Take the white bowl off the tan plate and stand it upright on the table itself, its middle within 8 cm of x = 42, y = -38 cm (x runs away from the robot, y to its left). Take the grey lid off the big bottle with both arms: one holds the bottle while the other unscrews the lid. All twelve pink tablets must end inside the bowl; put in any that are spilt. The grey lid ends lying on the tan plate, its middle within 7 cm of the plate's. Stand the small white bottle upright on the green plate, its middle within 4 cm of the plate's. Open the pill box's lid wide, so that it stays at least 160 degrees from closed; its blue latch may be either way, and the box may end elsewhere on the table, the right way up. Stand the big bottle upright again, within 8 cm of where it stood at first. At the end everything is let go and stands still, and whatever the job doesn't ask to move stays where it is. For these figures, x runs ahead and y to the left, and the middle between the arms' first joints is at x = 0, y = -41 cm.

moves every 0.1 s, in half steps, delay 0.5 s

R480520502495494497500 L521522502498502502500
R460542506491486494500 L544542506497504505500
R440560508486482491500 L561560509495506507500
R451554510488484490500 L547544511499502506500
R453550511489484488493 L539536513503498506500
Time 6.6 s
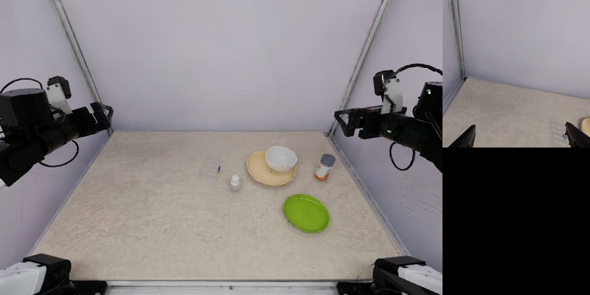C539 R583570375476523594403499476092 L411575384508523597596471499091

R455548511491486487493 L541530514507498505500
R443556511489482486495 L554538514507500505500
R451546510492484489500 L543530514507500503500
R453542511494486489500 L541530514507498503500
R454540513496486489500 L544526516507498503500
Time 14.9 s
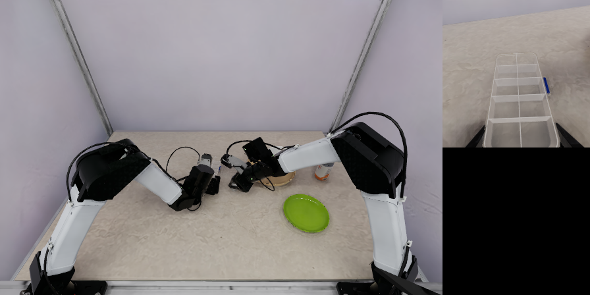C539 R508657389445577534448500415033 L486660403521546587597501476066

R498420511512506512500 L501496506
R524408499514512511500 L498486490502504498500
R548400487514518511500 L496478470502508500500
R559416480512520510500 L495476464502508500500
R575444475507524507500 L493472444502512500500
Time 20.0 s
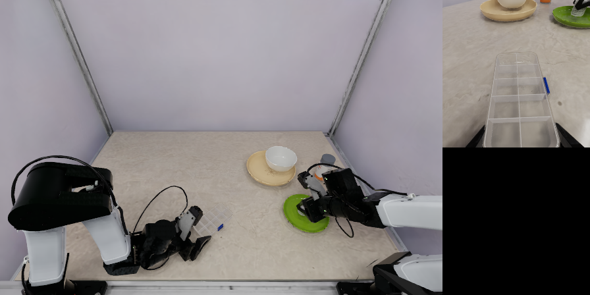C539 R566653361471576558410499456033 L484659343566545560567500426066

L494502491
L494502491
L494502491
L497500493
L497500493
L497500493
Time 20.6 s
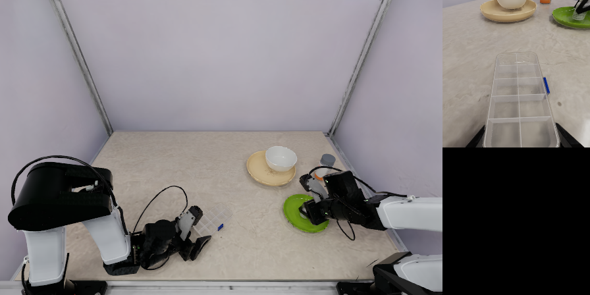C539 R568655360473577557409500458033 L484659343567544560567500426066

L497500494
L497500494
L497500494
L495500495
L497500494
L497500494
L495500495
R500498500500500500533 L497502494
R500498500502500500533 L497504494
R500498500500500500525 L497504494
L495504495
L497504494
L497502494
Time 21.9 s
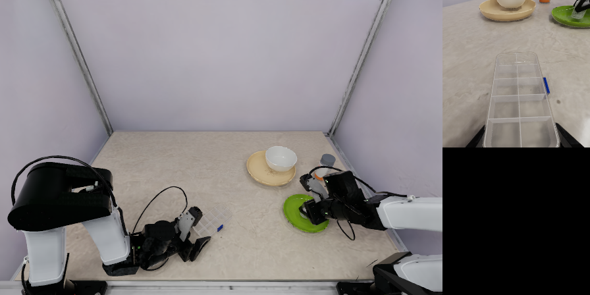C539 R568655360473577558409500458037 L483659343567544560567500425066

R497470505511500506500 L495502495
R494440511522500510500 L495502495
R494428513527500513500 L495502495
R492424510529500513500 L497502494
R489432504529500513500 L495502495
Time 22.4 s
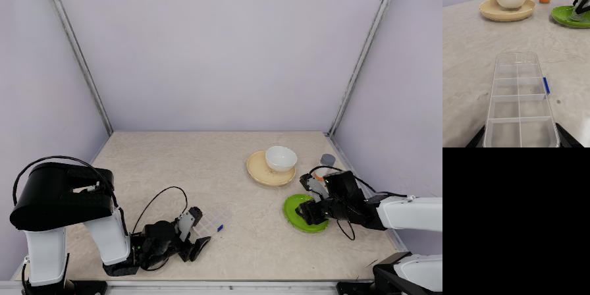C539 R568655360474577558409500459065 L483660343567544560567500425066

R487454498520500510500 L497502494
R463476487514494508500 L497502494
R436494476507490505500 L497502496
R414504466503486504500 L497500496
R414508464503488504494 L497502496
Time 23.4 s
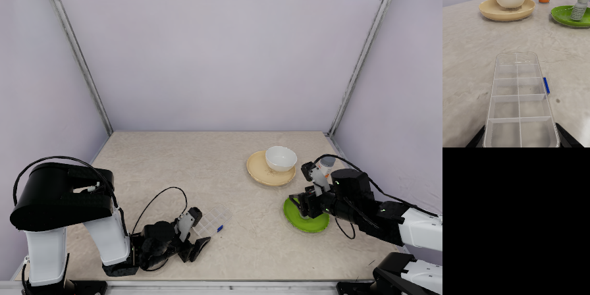C539 R555636359459555573413499451064 L483660343567544560566500425066

R420498477509496504500 L497502496
R433496480507496505500
R433484489510498508494
R425474490511498512494
R407476481511494512495
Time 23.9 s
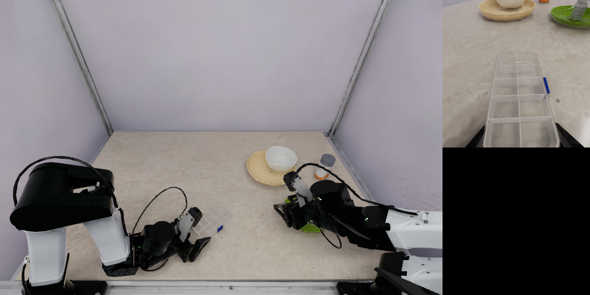C539 R543638353455554571415499447060 L483660342567544560566500425066

R424480484508494511500
R426482484508496511500
R424482484510498510500
R406486476510494508500
R424486478508494509500
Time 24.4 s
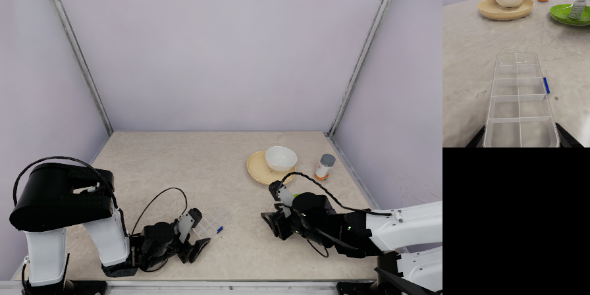C539 R532641347451553569419501442054 L483660342567545559566501425066

R428490484508494509494
R426498484508494511494
R410508479510490508495
R417526480508492509500
R435528490508496509500
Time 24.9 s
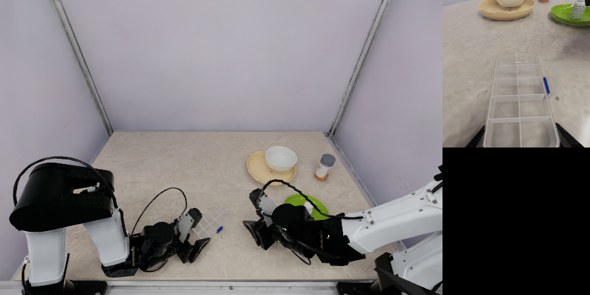C539 R516642341445550566424501435054 L483660342567545560566501425066

R453522501506500509500
R464518505506500509500
R468512504506500509500
R472512503505500507500
R476512503505500505500
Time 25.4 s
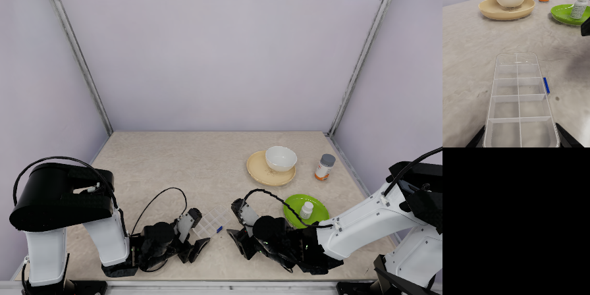C539 R506647338441548565427501432047 L483660342567545560566501425066

R478510504505500505500
R478508504505500505500
R480506504
R482508503
R482508503
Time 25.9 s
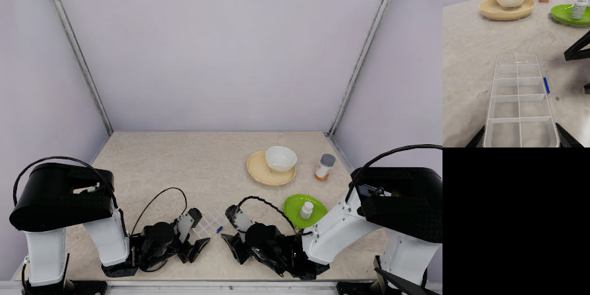C539 R502653338440547565427501432047 L483660342567545560566501425066

R484506503
R484502501
R484498499
R485496499
R485498499
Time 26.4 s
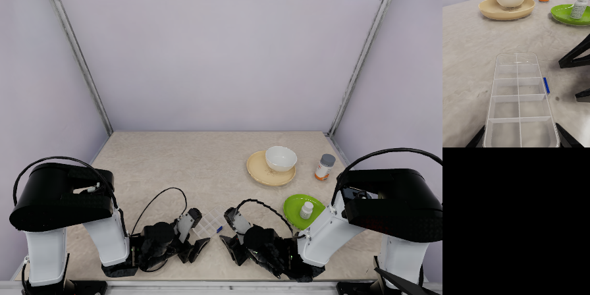C539 R501656339440546565427500432047 L483660342567545560566501425066

R488500500
R488500500
R488500500
R487500498
R487500498
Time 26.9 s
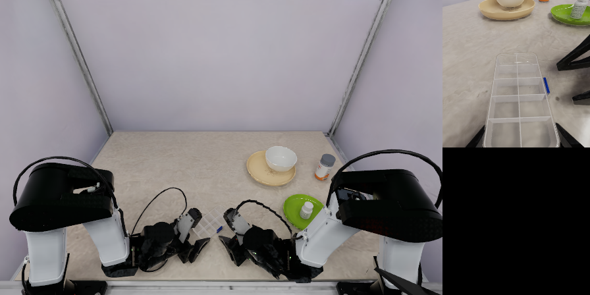C539 R500656339439545565427499432047 L483660342567545560566501425066

R487500498
R487500498
R488500500
R492500500
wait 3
R496508503
R494516503
R493522503
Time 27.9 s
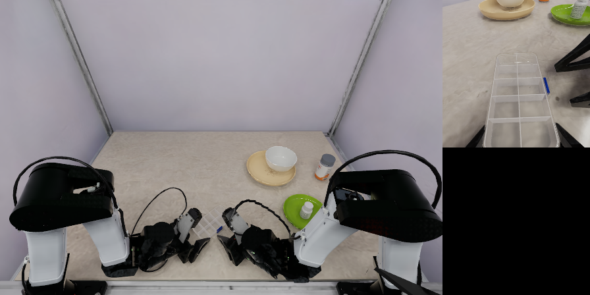C539 R499656339439545565426499432047 L483660342567545560566501425066

R493522503
R493518503
R491516504
R485502509
R484496513
R485494515
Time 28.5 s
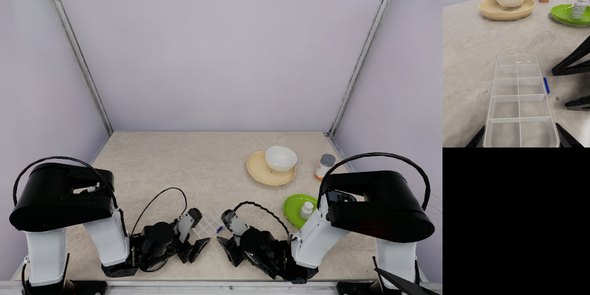C539 R499660339440545566426500432047 L483660342567545560566501425066

R487498515
R494504509497498494500
R494504509497498494500
R492502512497498494500
R492502512 L504500497
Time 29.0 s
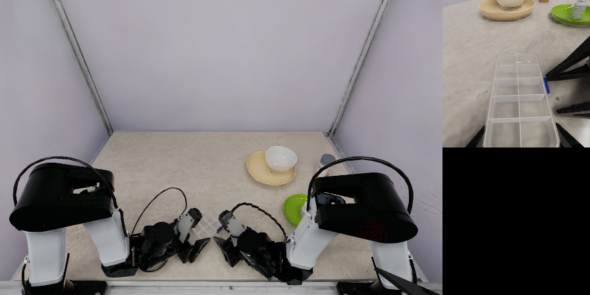C539 R496659341439542567426499433047 L483660342567545560566501425066

R494502509 L506500497
R495500507 L507500495498506498500
R495498507 L507500495498506498500
R495496507 L507500495
R495496507 L505500495
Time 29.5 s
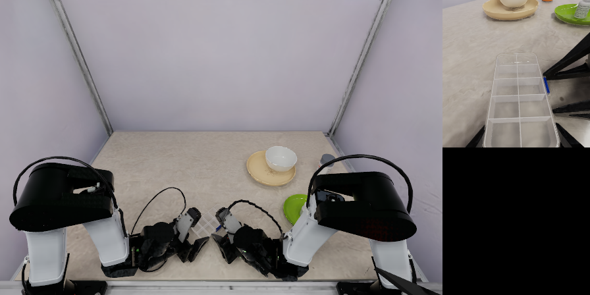C539 R495659342439543567426500433047 L482660343565544562568502427066

R495494505 L505500495
R495494505 L505500495
R497494505 L505500495
R497494505 L505500495
R497494505 L505500495
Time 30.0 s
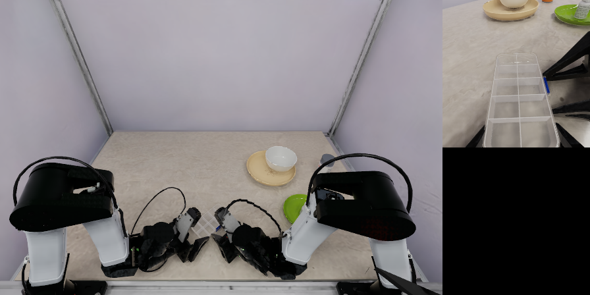C539 R495660343440545566426501432047 L482660343565544562568502427066

R497494505 L507500495
R497494505 L507500495
R497494505 L507500495
R497494505 L507500495
R497494505 L507500495
R496494503 L505500495
R498494502 L507500495
R498494500 L507500493
R498494500 L507500493
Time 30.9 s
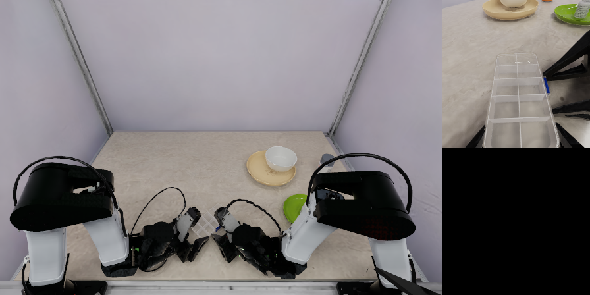C539 R494660343440546565427501432047 L482660343565544561568501426066

R502498500500498502495 L498500500500500500500
R507500497500494502495 L491502508502496502500
R507500497500496502490 L491502508
R510500498501498504490 L493502507
R512500498502500502490 L495502505
R512500498502500502490 L496502503
R511500496502500502490 L496502503
R509500494500500502490 L496502503
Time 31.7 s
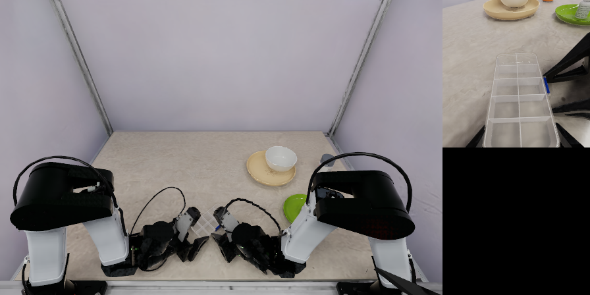C539 R494660343438546564428500430041 L482660343565544561568501427066

R508500490500498502490 L497502505
R506500489501498504490 L499502504
R506502489501498504490
R506500489501498504495
R506500489501498504495
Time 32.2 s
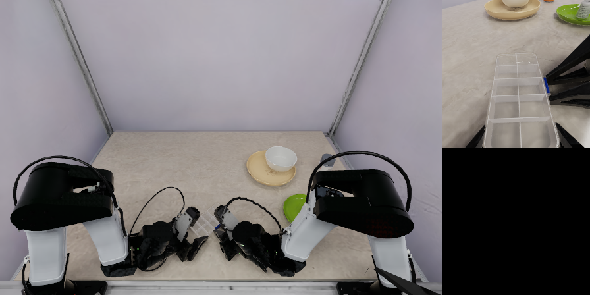C539 R494660344439546565428501431024 L481660344565544562568502427066

R506500487488498492495
R508500486476498482505
R508500486466498470500
R509502484458498463500
R511502482456498462500
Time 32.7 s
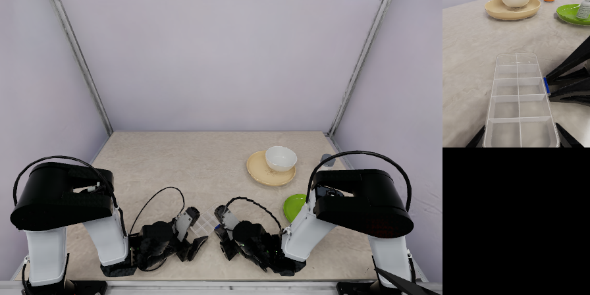C539 R494660344439546565428501431021 L481660344565544562568502427066

R512502479454498462500
R512502479454498462500
R514500477454500462500
R515500475454500462500
R513504475452500462500 L500504498
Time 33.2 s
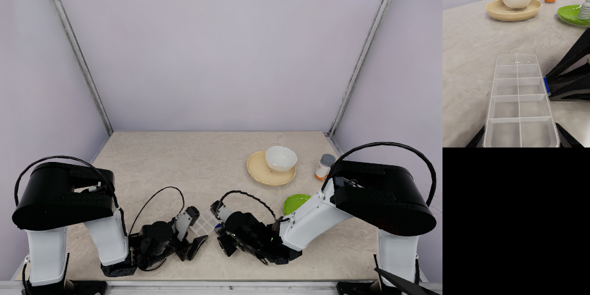C539 R495660345448564556428502431021 L481660344564544563569502428066

R510510476462502475500 L495510497497500505526
R507512474475502485500 L495510495497500505526
R509514474484502493500 L495508497497500505520
R521526470488500490500 L494504501
R521526471490500490500 L494502503
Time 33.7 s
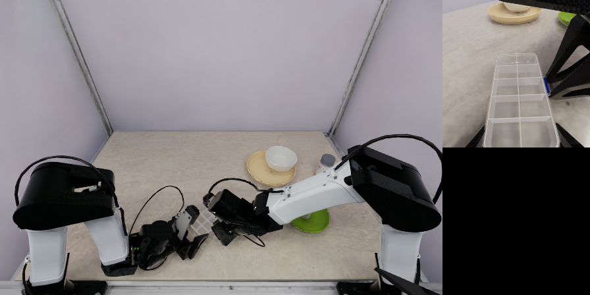C539 R496658345464584541429503430021 L481659345565542564569502428066

R519524474490500490500 L493500505
R519524474490500490500 L493498505
R518510476489500488500 L479486488
R516498479488500488500 L468476474500494498500
R514494479488500488500 L462472471500494498500
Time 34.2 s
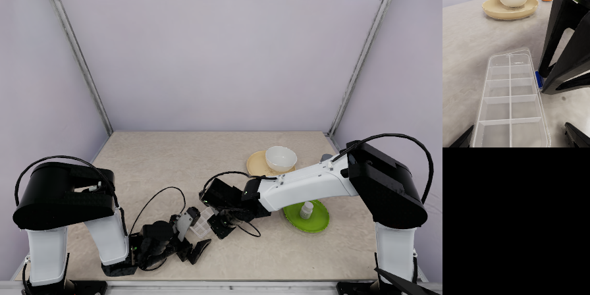C539 R494657345468589532428500430021 L482660343566545561567501426090

R511486486487502486500 L453466481500490498500
R511476494489502484500 L451466489497490496500
R510478498489504484500 L453474499498488498500
R515492495488502482500 L459484508498488500500
R524516485486502478500 L468496512498488502500
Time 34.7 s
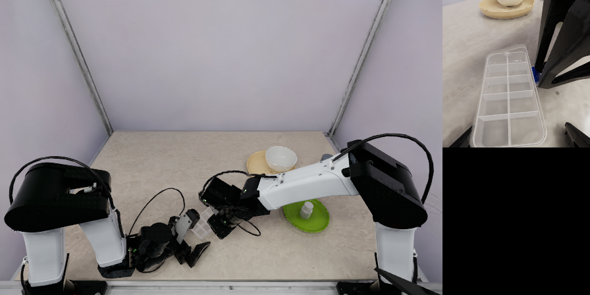C539 R494655344469590530429499430021 L481659341567545559566502425091

R526526479484500479500 L468504514497488505500
R522524479484500481500 L466500515496490503500
R519516480486500482500 L467496519498490502500
R517516480489500484500 L469498516498490500500
R518522478489498486500 L474502513498490502500
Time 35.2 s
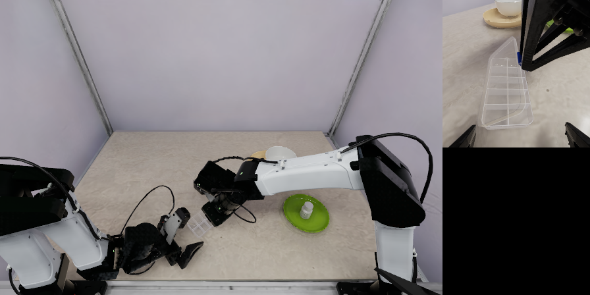C539 R491646347470591528428498431021 L477652338568543559565500424091

R520528478489498486500 L477504508498490502500
R520530478489498488500 L478504510500490502500
R518528478491500487500 L480500510500490502500
R516528479492500489500 L480500510500490500500
R516528479492500489500 L480500510500490500500
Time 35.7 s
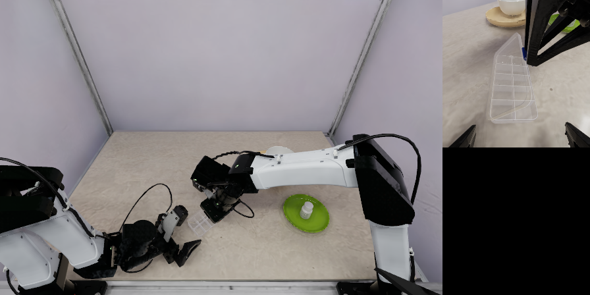C539 R491644348473593526428498431021 L475652338568544559566500424091

R516528479492498489500 L480498512500490500500
R516528479492498489500 L480498512500490500500
R516528479492498489500 L480498512500490500500
R516528479492500489500 L480498512500490500500
R516528479492500489500 L480498512500490500500
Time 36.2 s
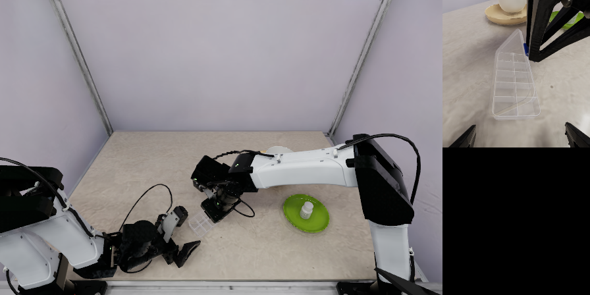C539 R492644347474593525428498431021 L474652338567545559566500424091

R517526480494500489500 L482498510502490500500
R515526481494498489500 L483502509500492500500
R515524481494498489500 L483502509500492500500
R513524481494500491500 L483500509500492500500
R513522481494500491500 L483500509500492500500
R511522482494500491500 L483500509500492500500
R511522482494498491500 L485500509500492500500
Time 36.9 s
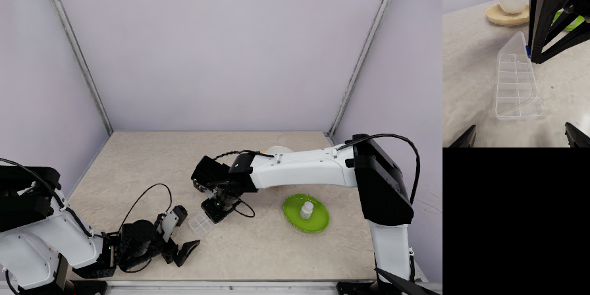C539 R492645347475594524428498431021 L474652338567545559566500425091

R511520482494498491500 L485500509500492500500
R511520484495500493500 L487500509500492500500
R511518484495500493500 L487502509500492500500
R511518484495500493500 L487502509500492500500
R509518484495500493500 L487500509502492500500
R509518484495498493500 L487500509502492500500
R509518484495498493500 L487500509502492500500
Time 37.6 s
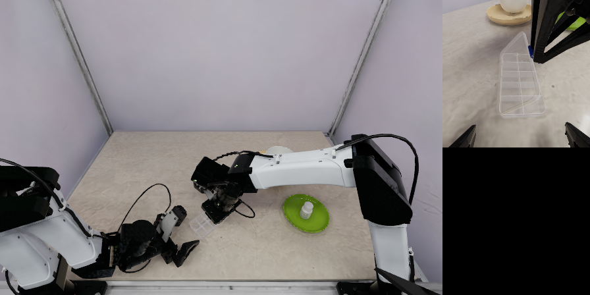C539 R492646347476594524428499431021 L473652338567545559566500425091

R511518484495500493500 L490500510502492500500
R511518484495500493500 L490498510502492500500
R511518484495500493500 L492498510502494498500
R511518484497500493500 L493498507500494498500
R511518484497500493500 L493498507
R511518484497500493500 L495498507
R511518484495500493500 L495498507
R511518484497500493500 L495496507
R511518486497500493500 L495498507
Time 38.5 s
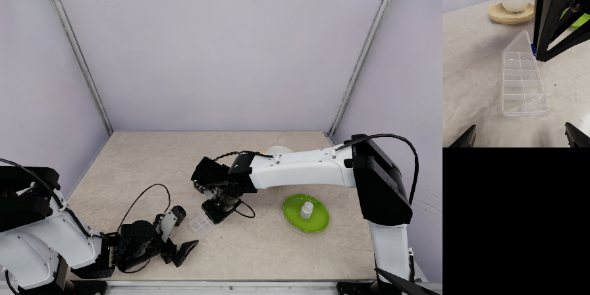C539 R492646347476594523428499431022 L473653339566545560567501426091

R509518486497500493500 L495498507
R512518488497500493500 L495498505
R512518488497500493500 L495498505
R512518488497500493500 L495498505
R512518488497500493500 L495498507
R512518488497500493500 L495498505
R510518490497500493500 L497498505
R510516490497500494500 L497498505
R509512492 L497498505
R505506493 L497498505
R505506493 L497498505
R505506493498500498529 L497498505
R505506493498500498529 L497498505
R505506493498500498521 L499498504
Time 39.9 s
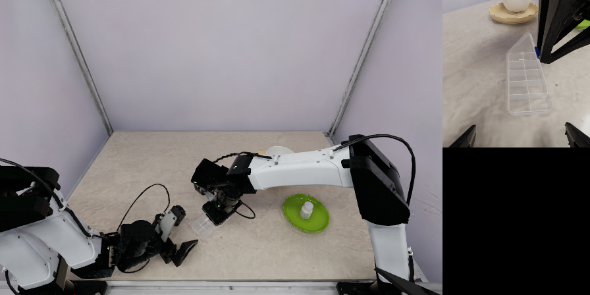C539 R493647346478595522428500431022 L472653339566545560567501426091

R505506493
R505506493
R505506493
R503504495
R501496494510500508500
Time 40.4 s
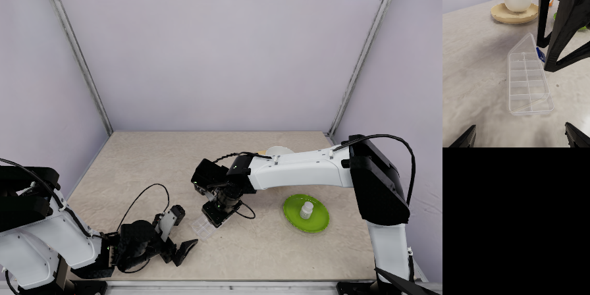C539 R493647346478595522428500431049 L472652339565545561568500427091

R501490494520500521500
R499482496530498531500
R481450508541498545500
R458426526549500556500
R449422532554502559500
R454434533554502557500
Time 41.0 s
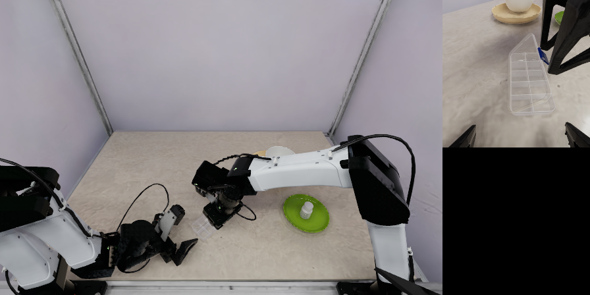C539 R495650345480596521428500431049 L472652340565545561568500427091

R459440532551502555500
R459438532552502557500
R456428535554502559500
R450428538547502552500
R447430541537502544500
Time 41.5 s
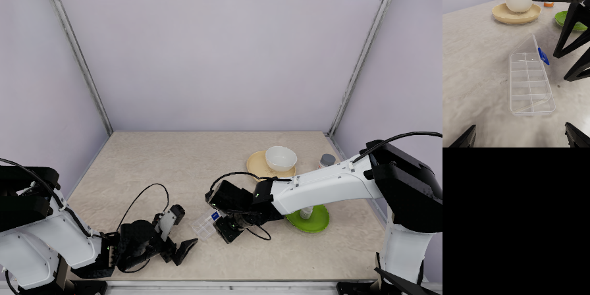C539 R499654341465586537429501430049 L472652340565545561568500427091

R445436543527502533500
R453458542521502522500
R470488534515502513500
R475496529514502511500
R477490529512502512500
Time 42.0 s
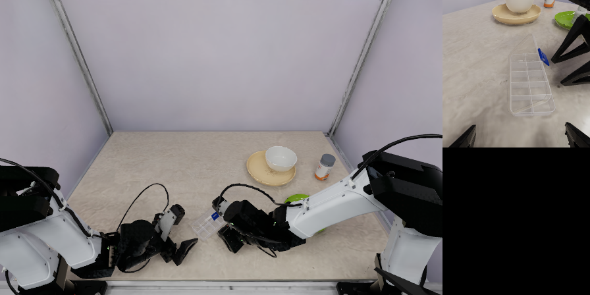C539 R498654343449569552429501430049 L472652340565545561568500427091

R479484529513502514500
R485484527512502512500
R487488525512502510500
R490494522510502508495
R492498522509502506495
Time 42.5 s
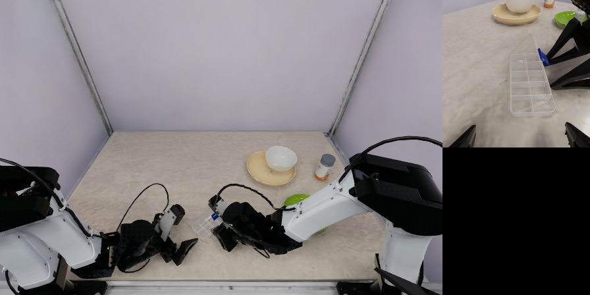C539 R494656344445564554430500429049 L472652340565545561568500427091

R494498522509502506492
R494492520509502506495
R494486520509502506500
R492480520510502508500
R492478520510502508500
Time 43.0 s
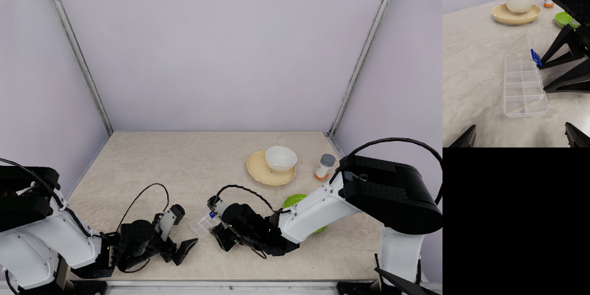C539 R493658345444562555430499429045 L472652340565545561568500427091

R494480520509502506500
R493482518509502506500
R494482520507502507500
R494482520507502507500
R495482517507502507500
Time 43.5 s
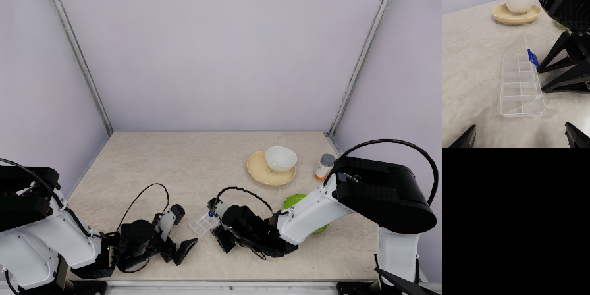C539 R493659346444562555430499429041 L472652340565545561568500427091

R493482518507502507500
R493482518507502507500
R493482518507502507500
R493482518507502507500
R493482518507502507500
R493482518507502507500
R487456519511502512500
R483432518512502518500
R481412516512502522500
R480392514513502526500
R480374514514502530500
R482372512514502530500
R492432512509502515500
